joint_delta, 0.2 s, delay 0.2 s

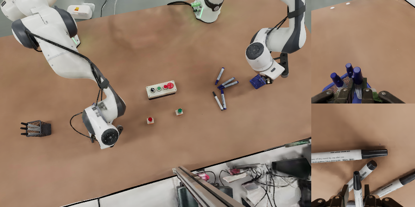R joints 28 59 -16 -64 -2 94 -32, 619 -391 30, -35 -39 -85, 76 -65 -1, 29. L joints -34 26 34 -120 53 142 -114, 612 650 123, 21 68 -71, 93 -35 -6, 15. Camera 827 -93 951, -26 7 -96, 24 97 0

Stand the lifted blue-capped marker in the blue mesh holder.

R500498500493500507502471 L503507498504499503499515
